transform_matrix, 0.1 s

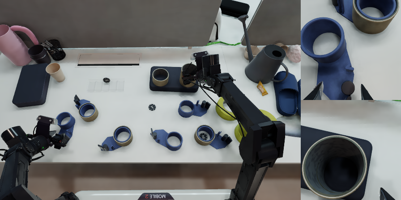R 548 -198 158, 71 14 -69, 19 -98 0, 87. L 285 415 86, 65 -16 -74, -25 -97 -1, 43. Camera -8 -1 849, 51 2 -86, 0 -100 -2
right matrix: 0.679 0.194 0.709 0.548 0.132 -0.981 0.142 -0.198 0.723 -0.003 -0.691 0.158; gripper: 0.087
left matrix: 0.716 -0.249 0.652 0.285 -0.191 -0.968 -0.160 0.415 0.672 -0.010 -0.741 0.086; gripper: 0.043

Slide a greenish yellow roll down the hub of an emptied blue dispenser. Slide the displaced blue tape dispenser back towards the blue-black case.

right matrix: 0.701 0.211 0.682 0.499 0.151 -0.978 0.147 -0.241 0.698 0.000 -0.717 0.174; gripper: 0.081
left matrix: 0.826 -0.103 0.554 0.327 -0.080 -0.995 -0.065 0.401 0.558 0.009 -0.830 0.115; gripper: 0.044
